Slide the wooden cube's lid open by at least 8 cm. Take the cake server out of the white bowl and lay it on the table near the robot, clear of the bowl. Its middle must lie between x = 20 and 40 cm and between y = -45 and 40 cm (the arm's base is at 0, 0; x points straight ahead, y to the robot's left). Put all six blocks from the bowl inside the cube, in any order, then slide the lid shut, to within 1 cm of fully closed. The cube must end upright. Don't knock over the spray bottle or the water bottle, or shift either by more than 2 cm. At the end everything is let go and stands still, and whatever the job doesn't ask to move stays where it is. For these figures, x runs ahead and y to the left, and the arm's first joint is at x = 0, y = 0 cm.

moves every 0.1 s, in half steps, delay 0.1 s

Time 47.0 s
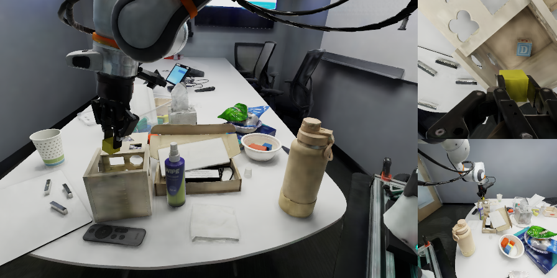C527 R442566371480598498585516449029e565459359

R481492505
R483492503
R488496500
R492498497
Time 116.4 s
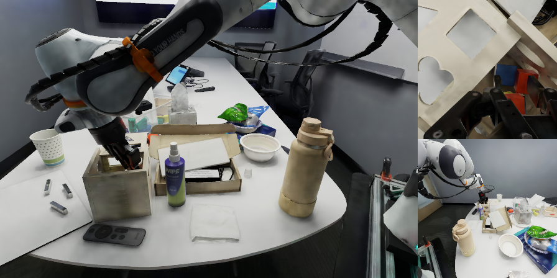C527 R449589378519595526582499442036e548481357

R496504499
R496500499
R496496499
R496496501
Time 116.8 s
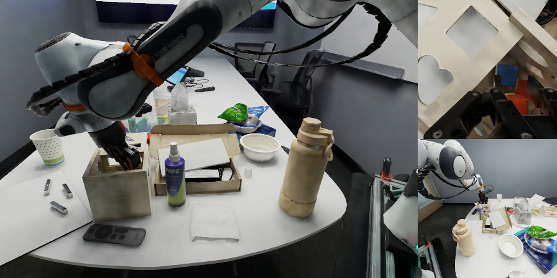C527 R449590378519595527582500442036e548482357

R498496502
hold
hold
hold
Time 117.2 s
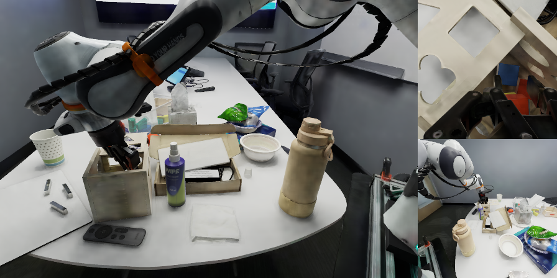C527 R449590378518595527582501442036e548481356

hold
R501486496
R499472494
R498438489
R498408486
R502380486496506499500
R502364486494510501500
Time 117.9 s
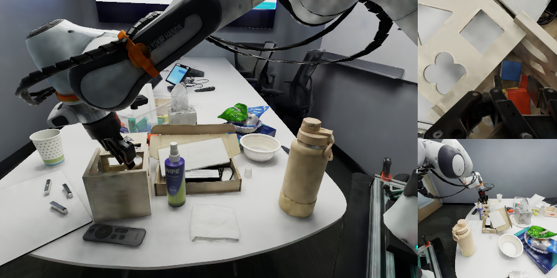C527 R446583378517594528581503442036e548480355

R502394502488528510464
R499432518482546519464
R495470538477568526467
R491494553472584532477
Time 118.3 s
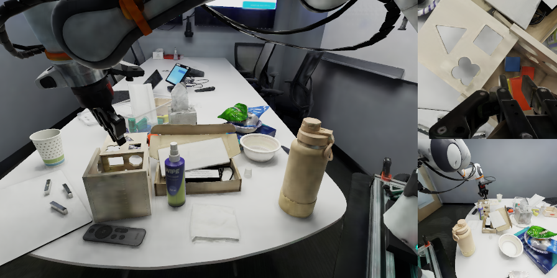C527 R444567379513596524572507431019e551475356

R486502556470586531487
R485502552469582529500
R488502532474564522500
R491502517479548515500
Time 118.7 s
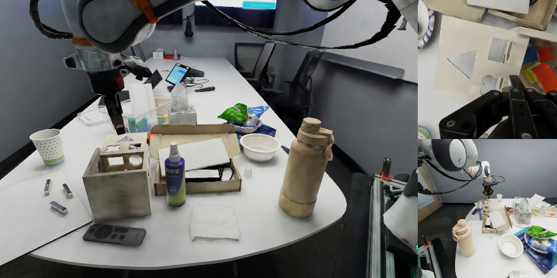C527 R441566390504600508536506407000e554474362

R496504499486528508500
R498504489489516504500
R498504486491508503500
R498504487491506503500
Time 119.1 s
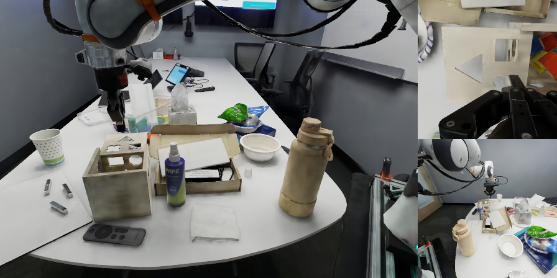C527 R440566392501600503522503403000e554474365

R498504487493504503500
R500504488493504503500
R501504492494502501500
R503502494
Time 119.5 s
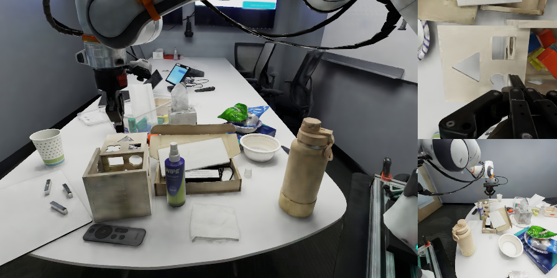C527 R440567391500600501520501402000e554475365

R504502499
hold
hold
hold
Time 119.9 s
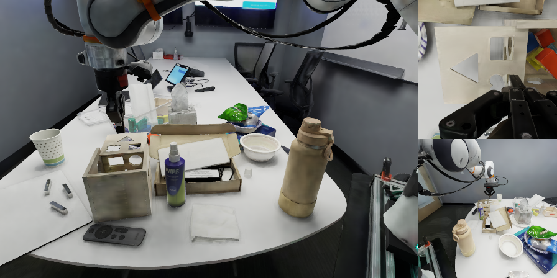C527 R440567391500600500519500402000e555475365

R501498496
hold
hold
hold
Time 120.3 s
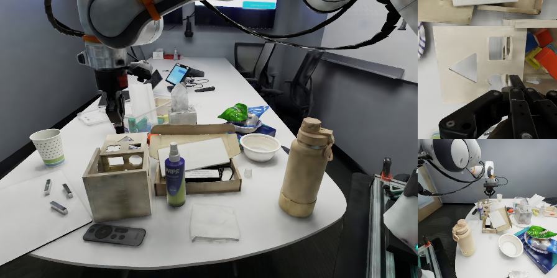C527 R440567390500600500520499402000e555475365

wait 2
R497514504
R495530503
R493548503
R493564505
R493564505
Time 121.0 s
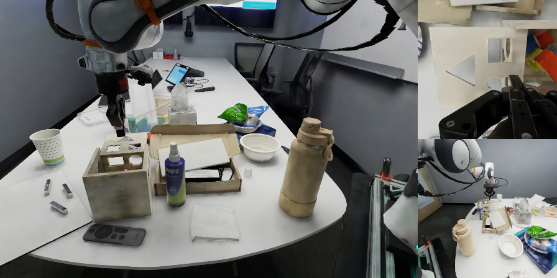C527 R440571390501600499520499402000e554476366

R493558507
R499542508
R503528509506498501500
R502518511506498501500
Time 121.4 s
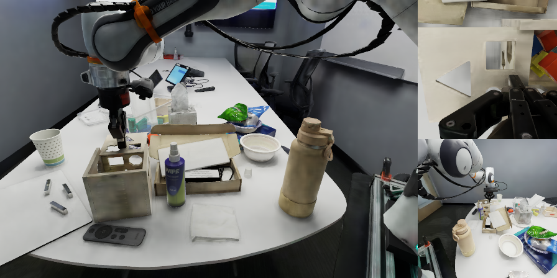C527 R440579389501600497520497402000e553479367

R502514513506498501500
R502516513506498501500
R502520511506498499500
R505524507506498499500
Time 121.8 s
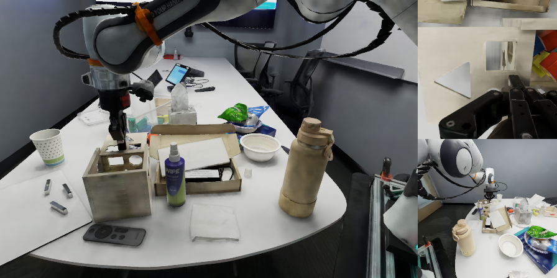C527 R440580389500600497520497402000e553479367

R506526501506498499500
R508530489506498499500
R510532477506498499500
R515536462506498499500
R518540446507500497500
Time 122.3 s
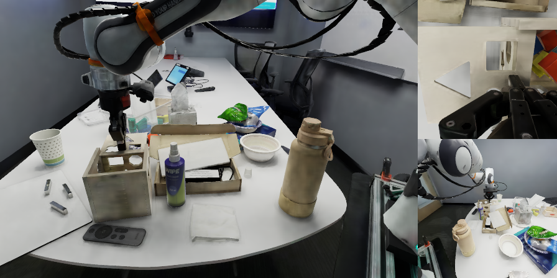C527 R440580388499600497521498402000e553478366

R519540436507500497500
R522540431507502497500
R522540431
R522540433
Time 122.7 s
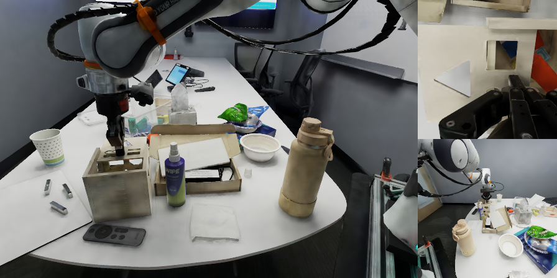C527 R442580380500600498522498402000e554474364

R522540433
R522540435
R521542437
R521542439
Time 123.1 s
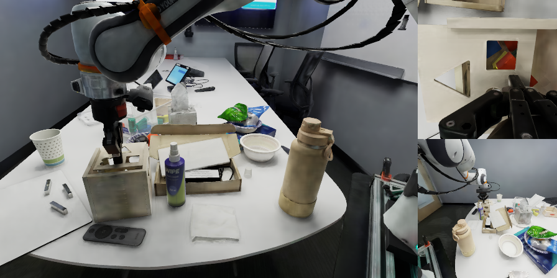C527 R444580370500600498522498402000e555471361

R519534451
R515528460
R512528476
R510528490
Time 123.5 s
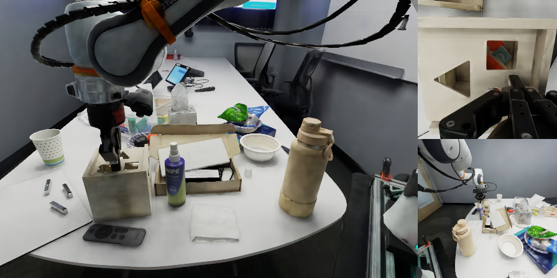C527 R445580363500600498522498402000e556468358

R509528497
R508528499
R508528499
R508528499
R508528499
R508528499
R508528499
R508528499
R508528499
R508528499
R508528499
R508514499
R510500500
R510460502
R511420504
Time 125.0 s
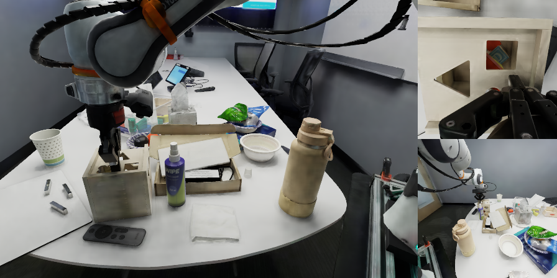C527 R445579362500600498522498402000e557467358

R512372524504502499540
R513336543503504496540
R512334557501502496540
R507346562501502496540
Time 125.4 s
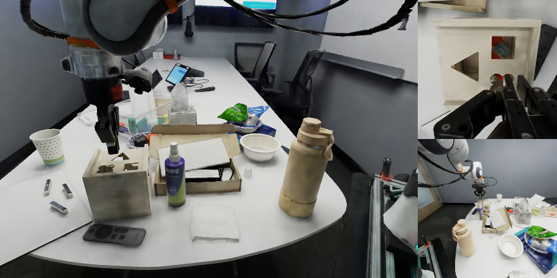C527 R446564365499600500521500402017e561462357

R505390550500500498540
R502426533498500498540
R502464514499500496540
R501484504497500495538
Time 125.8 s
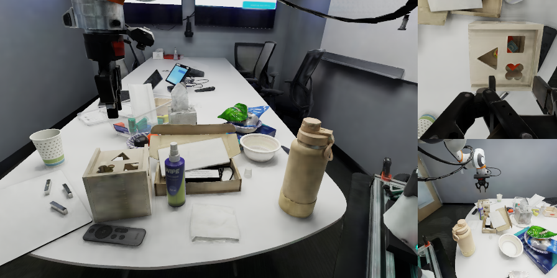C527 R446546373498600501520501402054e565458357

R500492500499500496529
R498494500498500498520
R498494500498500498511
R498494500
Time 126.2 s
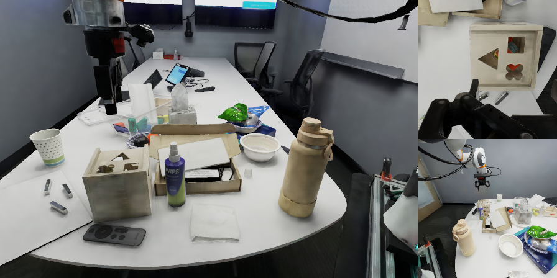C527 R447546374499600501520501402087e565458358

R498494500
R496496499
R496500499
R496504499
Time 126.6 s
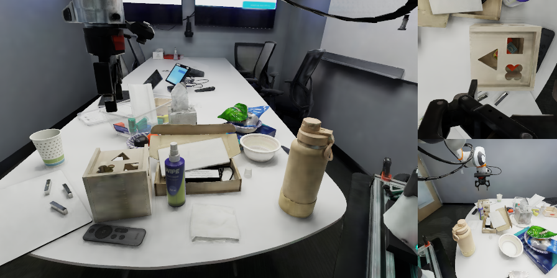C527 R447544374500600500520500402088e565458358

R496504499
hold
hold
hold
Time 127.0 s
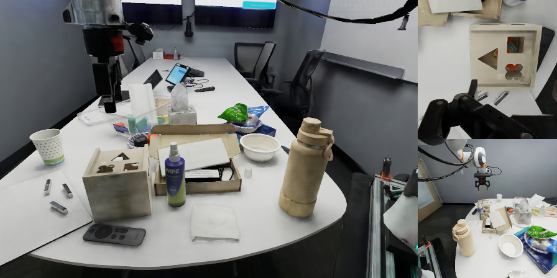C527 R446545374500600500520500402088e564459358

hold
hold
hold
hold
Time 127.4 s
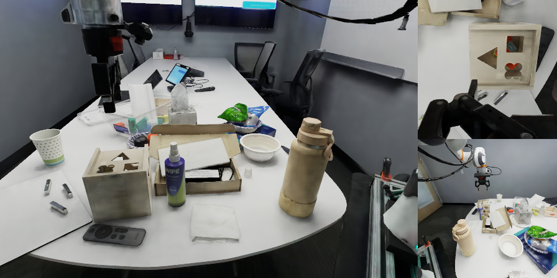C527 R446545373500600500521500402088e564459358

hold
hold
hold
hold
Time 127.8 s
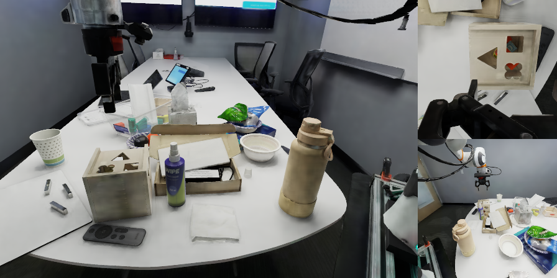C527 R446545373500600500521500402088e564459358

hold
hold
hold
hold
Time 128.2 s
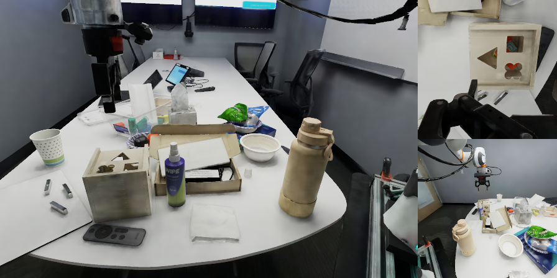C527 R446545373500600500521500402088e564459358

hold
hold
hold
hold
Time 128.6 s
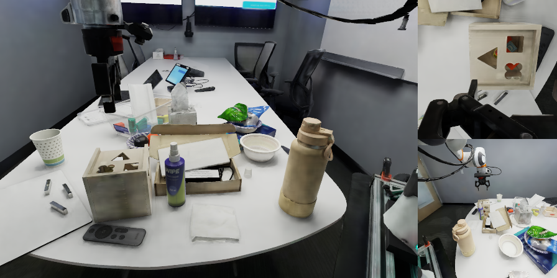C527 R446545374500600500521500402088e564459358

done
